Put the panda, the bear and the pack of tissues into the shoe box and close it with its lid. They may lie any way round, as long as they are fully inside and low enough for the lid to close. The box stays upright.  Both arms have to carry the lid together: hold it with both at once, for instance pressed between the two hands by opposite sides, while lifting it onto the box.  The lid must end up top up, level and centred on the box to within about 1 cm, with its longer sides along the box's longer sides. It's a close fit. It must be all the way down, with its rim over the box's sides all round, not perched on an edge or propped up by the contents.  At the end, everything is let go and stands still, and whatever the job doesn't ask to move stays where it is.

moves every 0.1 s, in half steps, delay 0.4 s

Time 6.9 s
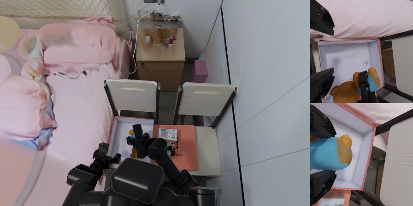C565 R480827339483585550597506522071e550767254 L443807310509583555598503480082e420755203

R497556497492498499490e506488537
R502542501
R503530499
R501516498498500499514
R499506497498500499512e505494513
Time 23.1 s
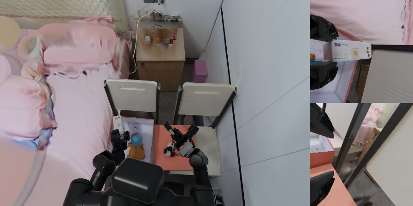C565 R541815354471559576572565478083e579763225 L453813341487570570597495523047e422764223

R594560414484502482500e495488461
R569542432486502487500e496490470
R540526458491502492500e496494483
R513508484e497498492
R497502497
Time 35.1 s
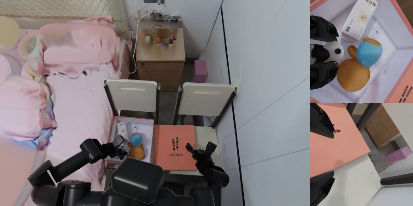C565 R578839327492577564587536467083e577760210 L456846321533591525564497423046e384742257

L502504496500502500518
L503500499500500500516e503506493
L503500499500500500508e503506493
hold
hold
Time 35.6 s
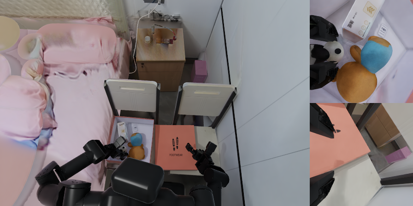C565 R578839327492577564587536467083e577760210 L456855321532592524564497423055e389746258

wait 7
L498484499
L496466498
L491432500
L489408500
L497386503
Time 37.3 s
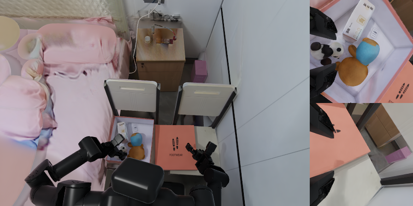C565 R578839327492577564587536467083e577760210 L456830319533591524564496424063e386743255

L628496447497446497500
L630498443498446495500
L622506451498452495500
L614514454497456497500
L587518470498468499500
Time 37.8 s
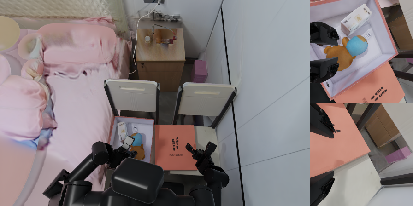C565 R578839327492577564587536467083e577760210 L478822313517591538590501457032e405759244

L566520479498480499500
L528514490500490500500
L512506492e500500504
Le492500508
hold
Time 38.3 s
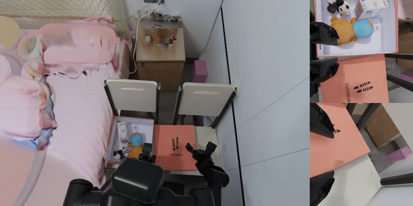C565 R578839327492577564587536467083e577760210 L502825306505591542600499491032e432768231

hold
hold
L499510502
L501518507
L502532516499502502500
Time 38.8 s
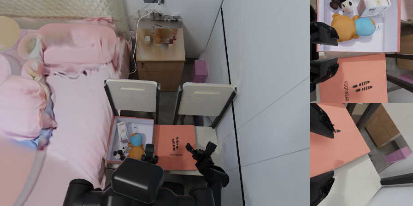C565 R578839327492577564587536467083e577760210 L503826305505591542600499492032e434768231

L502544520e492504534
L501536518e489502535
L499526513
L502512505500502500468
L501504503499500502468
L501500503500500500476
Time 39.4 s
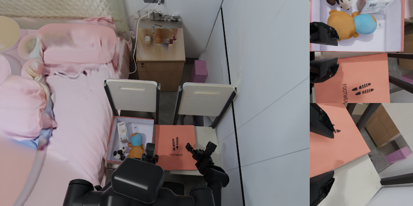C565 R578839327492577564587536467083e577760210 L503833308504591541600499491032e434768234

L502500501500500500495
hold
hold
hold
L505500504500498500498
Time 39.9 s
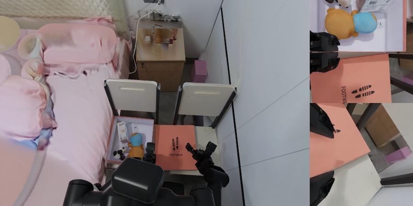C565 R578839327492577564587536467083e577760210 L504835309504591541600500491002e434768237

L508500508500494500498
L514500513500488500498
L500500500500500500498
L500500500500500500498
hold
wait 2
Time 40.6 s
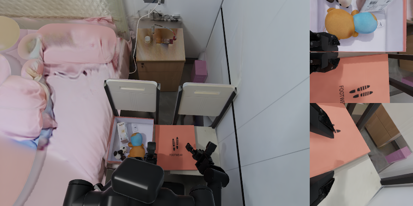C565 R578839327492577564587536467083e577760210 L505835310503591541600500494002e435769237

hold
L500498500500496500498
L500496500
L501496503500494500498
L503496508500492500498
L503496508e491500520
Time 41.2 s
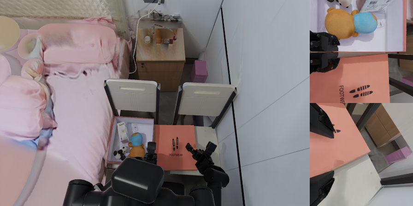C565 R578839327492577564587536467083e577760210 L505835310503591541600500494002e436769237

L503498508e487500525
L503500508502498501498
L508498508
L506496507
L508496508500498500498e496500520
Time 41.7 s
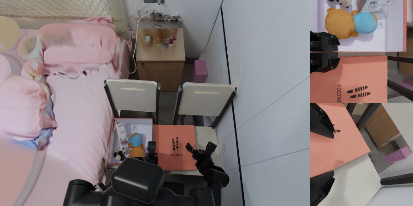C565 R578839327492577564587536467083e577760210 L506835310501591541600500499002e437769238

L507496509500496500498e494500524
L507498509
L504500506
L503500503
L503500503
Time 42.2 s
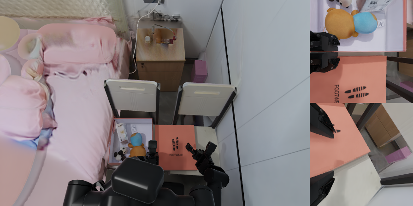C565 R578839327492577564587536467083e577760210 L507835312500591541600500501002e436769241

Le491500511
Le491500511
hold
hold
hold
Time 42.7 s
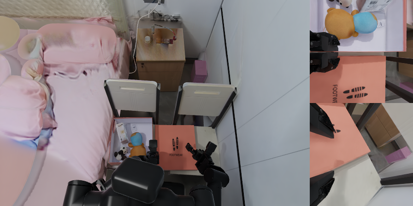C565 R578839327492577564587536467083e577760210 L507835313499591541600500502002e436769243

L500498500501500498530
L500498500501500498530
L501502498500500500525
L499504497500500500511
hold
hold
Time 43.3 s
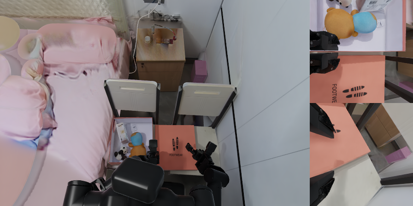C565 R578839327492577564587536467083e577760210 L507835313500591541600499502021e435769244

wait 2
L501488494
L500476489
L505460478500502500540
L506452470497504501540
L526472450498514499540
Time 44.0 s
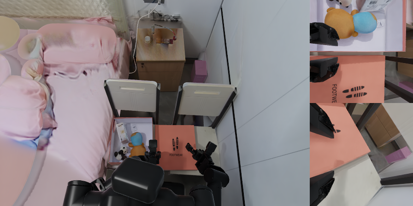C565 R578839327492577564587536467083e577760210 L507834313500591542600500502031e435769244

L541494437498522499525
L544510423496528500513
L543512427496528498506
L536522437498526499500
L534532443497522501500
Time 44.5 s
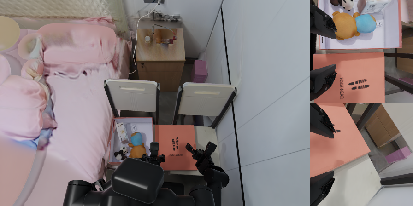C565 R578839327492577564587536467083e577760210 L511827303503591541600500493076e435769241

L518550464499512502500
L509562484499506502500
L501554494
L499540497
L502518501
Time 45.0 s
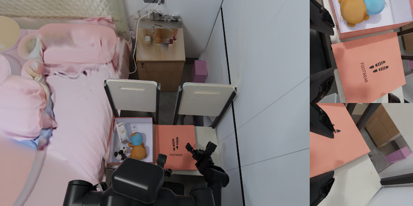C565 R578839327492577564587536467083e577760210 L520832290511592538597499475082e434769239

L502504501
L503498503
L504498502
L504498502
L504498502
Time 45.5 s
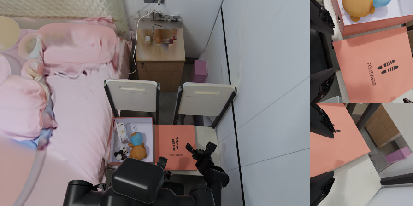C565 R578839327492577564587536467083e577760210 L520842288510592537596500473082e435769239

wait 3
R501516498 L500508500
R499530497 L500516500503500499500
R496554494502500501500 L500536500503502497500
R495568496e510502513 L497552497505502498500
R495564491e513500515 L490560498506502501500
R498548495 L494558498
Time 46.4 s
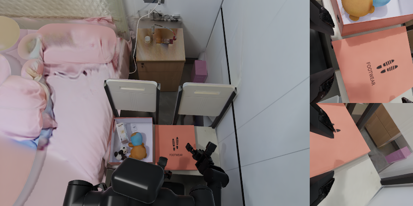C565 R579842326492577564588536467083e577760210 L521843288511592538596499473082e435769239

R498524499 L494544498503502499500
R500508500 L498526499e498500514
R493500501 L507512505e504500521
R487500501e510496498 L507508514
R484500497e512494497 L511500514
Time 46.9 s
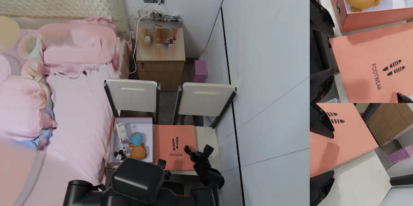C565 R578854325492576564587536468083e578760212 L521856288514590541596498472082e435769240

R490500493 L512496507500498500500
R487502490 L511496505
R484504491 L515494505500496500500
R481504489 L517492505
R476504490 L519490506e506500520
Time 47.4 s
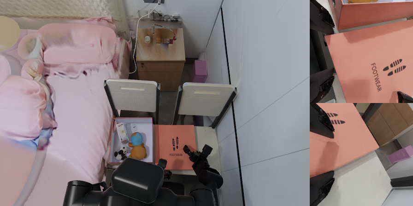C565 R576854326493576565587536468083e579760213 L522857290513590542596499472082e437769243

R472506488e509496495 L520488509500498496500e505500524
R469508486498496506500e509494495 L522486510
R469510482498494506500 L521488507
R469512482498496506500 L521488507
R470512483498496506500 L521486507
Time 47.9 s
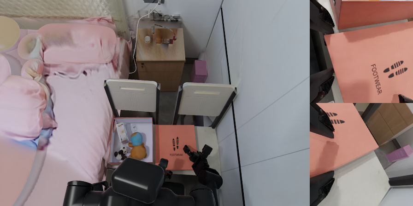C565 R577853327495575566588535467083e579760212 L523858290511590542597501474083e439769244

R470512483495496507500 L521486507
R469512482495496507500 L521486507
R470512483496496505500 L521486507
R470512483496496505500 L521486507502498494500
R470512483495496507500 L521486507502498494500
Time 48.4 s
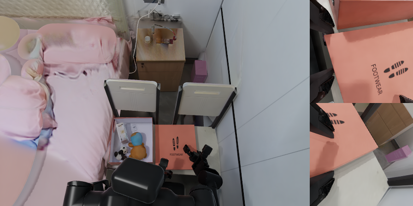C565 R577852327495575566588535468083e580759212 L523858291510590542597501474083e439769245

R470512483495496507500 L521486507
R470512483495496507500 L521486507
R470512483498496506500 L521486507
R469502482498496506500 L521476507502496494500
R469492482497496507500 L522466510502494494500
R469472480497496507500 L524444510502494494500
R472456479499496508500 L527426514504492495500
R472436479499496508500 L526406516505492493500
R472426475495496507500 L523392517505492493500
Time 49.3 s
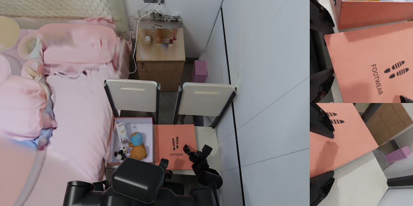C565 R576851327495574567588535468083e581759211 L523857290509590542597502476083e439769245

R472420475496494505500 L522384519506494492500
R470420474498494506500 L520386520504496491500
R453434473497494507500 L503400519503496493500
R439446476495494507500 L489412521505496493500
R403474477494494508500 L454442521505496493500
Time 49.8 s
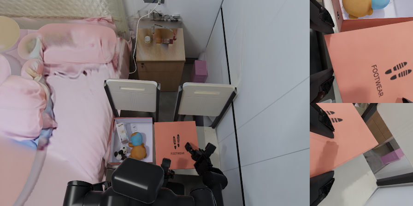C565 R577833327495573569587537468083e583755206 L524840289505590544598504480083e438769243

R375494481494492508500 L427464523503496493500e432492470
R351510481494492508500 L404482521502496494500e417486460
R344508487496492509500 L399484522503494493500
R340508487498492510500e466518509 L397488521505496493500
R344506487498492510500e475516513 L402486520505496493500
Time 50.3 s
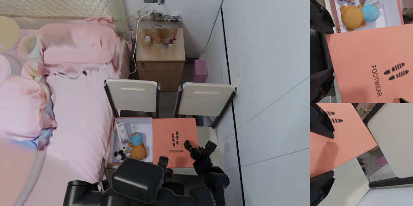C565 R571817327496572569587536467083e583753202 L516823290506589544598504480083e431768242

R346508483497490507500 L403486517502496494500e414456462
R346508483497490507500 L404488515503496493500e418450458
R344508482496490509500 L401488516505496493500
R347508481496492509500e470518528 L402488514505496493500
R353508482495492507500e480518537 L408490517505496493500
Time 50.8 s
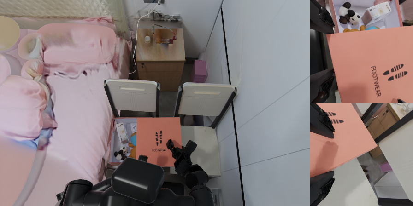C565 R541817328497572570588536467082e572759205 L487823291506589545598503481083e404758234

R356512481496488505500 L412492516504496495500
R363512484497490507500 L420492520504496495500e438424497
R370512483497492507500 L423492521505498493500e445422500
R392512482496492505500e483512539 L445490522505498493500
R411512479495492507500e504512541 L463490519504498495500
